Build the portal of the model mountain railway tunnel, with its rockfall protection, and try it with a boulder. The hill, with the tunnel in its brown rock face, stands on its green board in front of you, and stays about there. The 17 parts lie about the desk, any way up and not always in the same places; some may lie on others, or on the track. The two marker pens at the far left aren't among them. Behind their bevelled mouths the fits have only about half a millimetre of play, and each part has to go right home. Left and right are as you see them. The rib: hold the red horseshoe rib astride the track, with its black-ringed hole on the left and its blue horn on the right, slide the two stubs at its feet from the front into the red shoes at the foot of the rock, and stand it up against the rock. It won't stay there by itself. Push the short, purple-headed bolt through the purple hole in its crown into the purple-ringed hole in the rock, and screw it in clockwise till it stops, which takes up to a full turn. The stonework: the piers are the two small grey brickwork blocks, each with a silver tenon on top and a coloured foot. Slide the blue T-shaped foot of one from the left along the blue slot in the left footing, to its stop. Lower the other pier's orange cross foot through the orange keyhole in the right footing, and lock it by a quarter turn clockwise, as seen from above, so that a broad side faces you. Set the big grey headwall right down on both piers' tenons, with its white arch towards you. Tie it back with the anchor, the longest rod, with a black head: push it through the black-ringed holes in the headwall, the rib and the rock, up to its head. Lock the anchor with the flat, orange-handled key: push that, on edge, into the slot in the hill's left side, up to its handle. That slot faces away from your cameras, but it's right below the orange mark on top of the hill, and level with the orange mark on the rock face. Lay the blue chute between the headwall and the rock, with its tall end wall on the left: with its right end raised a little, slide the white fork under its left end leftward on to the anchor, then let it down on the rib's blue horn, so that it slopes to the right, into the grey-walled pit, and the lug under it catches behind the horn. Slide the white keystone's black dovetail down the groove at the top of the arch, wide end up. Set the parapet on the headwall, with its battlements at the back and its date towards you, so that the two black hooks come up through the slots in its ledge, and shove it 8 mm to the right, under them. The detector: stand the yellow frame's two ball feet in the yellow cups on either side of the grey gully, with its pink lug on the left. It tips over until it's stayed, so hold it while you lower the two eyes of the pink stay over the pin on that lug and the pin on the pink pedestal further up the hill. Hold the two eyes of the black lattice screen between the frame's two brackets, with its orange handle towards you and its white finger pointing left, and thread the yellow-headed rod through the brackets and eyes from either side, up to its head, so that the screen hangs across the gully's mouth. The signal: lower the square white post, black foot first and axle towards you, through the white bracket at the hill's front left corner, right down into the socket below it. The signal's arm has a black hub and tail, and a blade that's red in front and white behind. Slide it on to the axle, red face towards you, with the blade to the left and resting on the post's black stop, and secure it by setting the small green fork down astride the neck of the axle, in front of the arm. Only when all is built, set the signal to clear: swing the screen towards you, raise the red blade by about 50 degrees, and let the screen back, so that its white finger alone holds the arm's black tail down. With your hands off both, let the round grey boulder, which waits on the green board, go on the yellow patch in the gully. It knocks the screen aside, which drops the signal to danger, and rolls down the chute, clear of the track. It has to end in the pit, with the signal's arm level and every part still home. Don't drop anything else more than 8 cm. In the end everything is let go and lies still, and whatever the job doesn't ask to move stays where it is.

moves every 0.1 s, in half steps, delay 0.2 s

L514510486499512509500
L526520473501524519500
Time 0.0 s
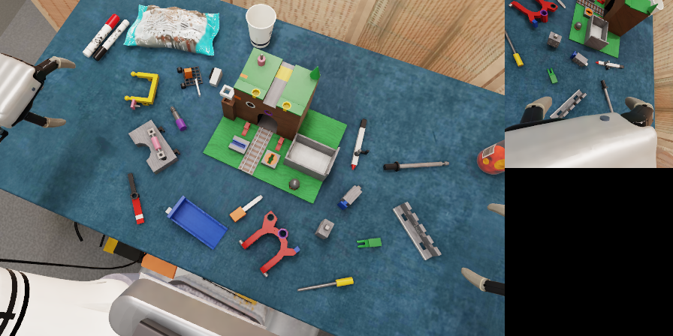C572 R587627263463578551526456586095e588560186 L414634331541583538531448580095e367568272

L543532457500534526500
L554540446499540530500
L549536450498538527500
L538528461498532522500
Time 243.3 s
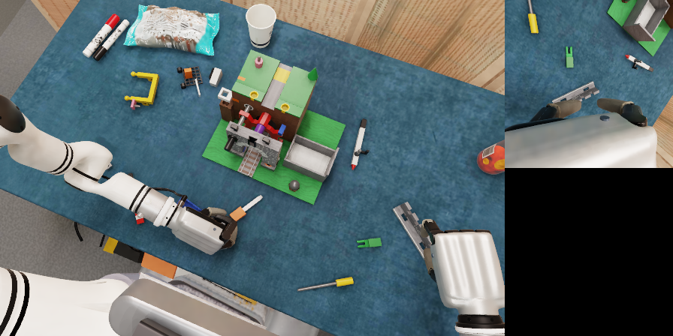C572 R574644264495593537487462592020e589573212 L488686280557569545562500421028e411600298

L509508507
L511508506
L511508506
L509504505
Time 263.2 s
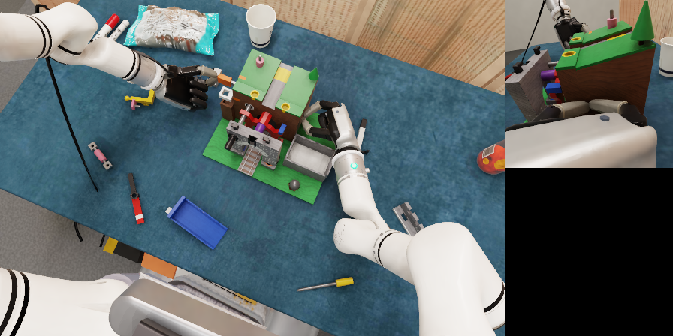C572 R528667335409524535539513591000e558595249 L481663358597491523507599509000e417571311

L516498485
L521498483
L520498481497504497500
L517498483497504497500
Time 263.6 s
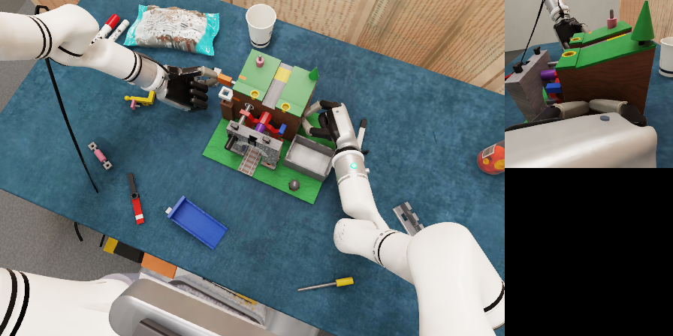C572 R528667335409524535539513591000e558595249 L482663358597491524506599510000e418570311

L502500495
hold
hold
hold
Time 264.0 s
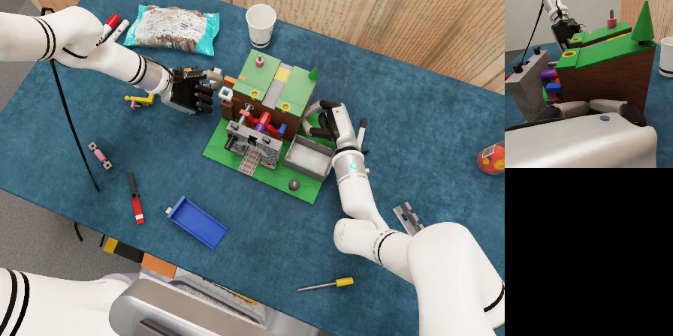C572 R528667335409524535539513591000e558595249 L484662355597490522508599508000e418570311

L505502502501500502500
L510502503504498505500
L512502502504496505500
L512498502
L511498500
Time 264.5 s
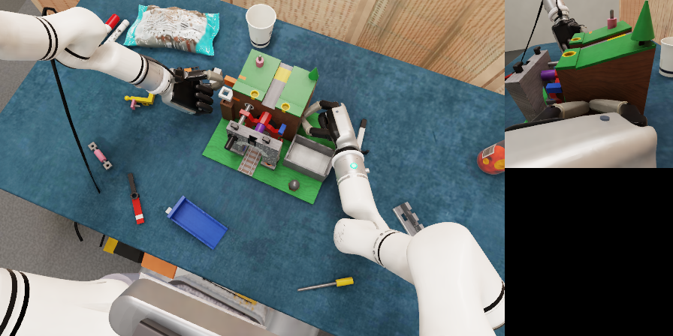C572 R528667335409524535539513591000e558595249 L485663356597493523505599510000e419569311

L510496498
L508496499
L508496499
L510496498
L510496498
L508496499
L508496499
L510496498
L510496498
L508496499
L508496499
L509496501499500496500
L509494505498500494500
L510494498
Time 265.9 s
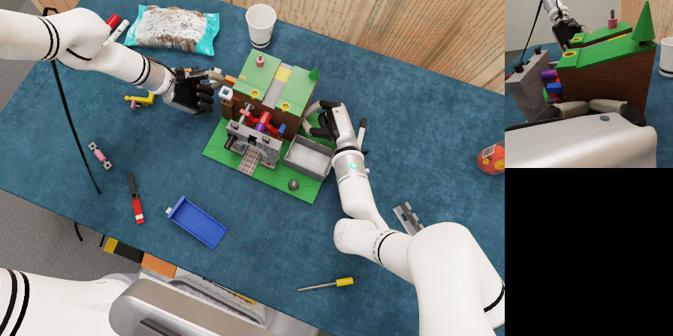C572 R528667335409524535539513591000e558595249 L485663356597493523504599511000e420568311

L514494492
L512496493
L510496494
L509496494
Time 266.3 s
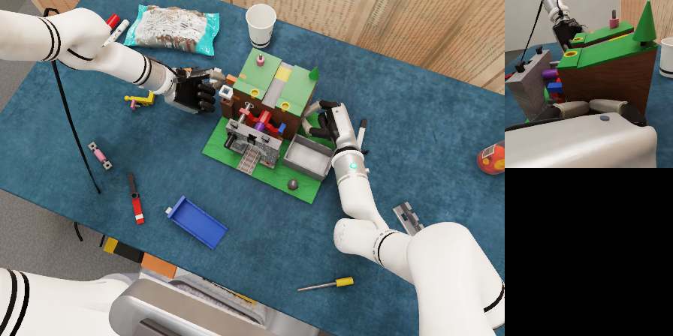C572 R528667335409524535539513591000e558595249 L486663356597492524505599510000e420569311

L509496494
L509496494
L509496494
L509496494
L509496494
L509496494
L509496494
L509496494
L509496494
L509496494
L509496494
R517500493 L488496503
R531500486 L466496512497498497500
R545496478503500490500 L439504503481484495500
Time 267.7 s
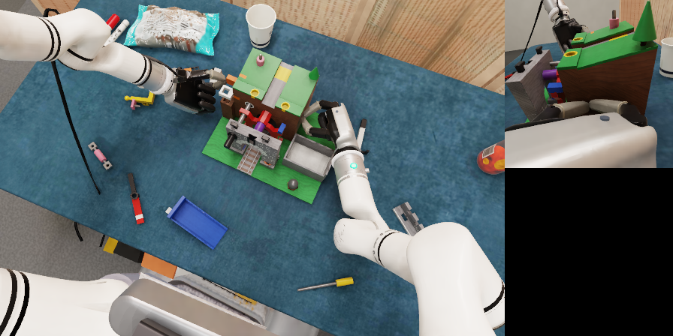C572 R528667334409523534538513592000e559594248 L486662356597491524506599510000e418569311

R556490473503500481500 L418512490470470495500
R557470464505500474500 L426512465463466493500
R557456454506498467500 L437508454460462492500
R556444447506498467500 L449506443461462494500
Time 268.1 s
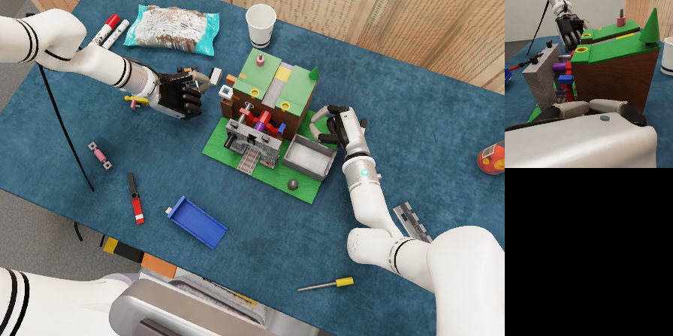C572 R534664328411533531535506593000e565589247 L473664353591493541511599493000e412568310

R557442443506500467500 L452506439461460494500
R558444440506500467500 L458506437461460494500
R557448438506498465500 L461506434462460496500
R556452435507498463500 L469504428462462496500
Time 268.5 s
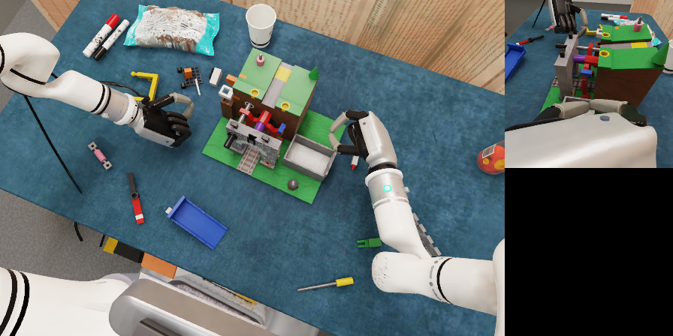C572 R541652317420552530531493595000e574577245 L465665339576504565522592468000e404563308

R554458431507498463500 L471504428460462497500
R557466428505498464500 L475504426459462495500
R558470425506498461500e532470457 L478504423460462497500
R559478422506496461500e530482451 L481506419458462497500
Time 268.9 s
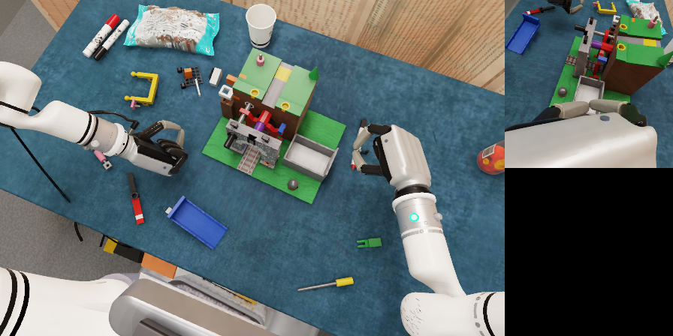C572 R550643303435570529522481596000e580568240 L461665323558523579537579450000e397559305

R559484421507496463500 L483504421458462497500
R561494420506496461500 L486506422458462497500
R560502418506498461500 L490506420458464497500
R560510418506498461500 L494508421455464496500
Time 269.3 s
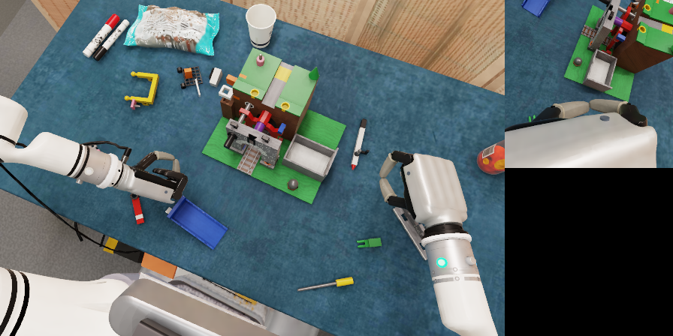C572 R559639287455584531510470595000e585565231 L459665306537546581553560441000e392559302

R561514420506496461500 L497510423455464496500
R556518424506496461500 L503516428455466496500
R553522427506496461500 L507520431454466497500
R539518446504496466500 L509530453460470497500
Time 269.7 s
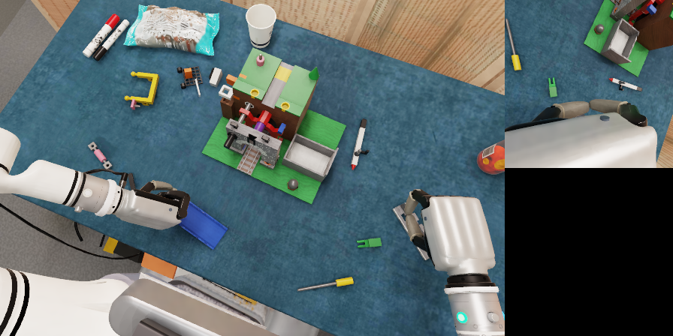C572 R569641272478591535497464593000e588569222 L459667291520569569570539441000e389563300

R530512462503496471500e509510451 L510540472466474496500
R520506481502500484500e507502463 L504528490482488499500
R516506491500504494500 L502508495
R514502497
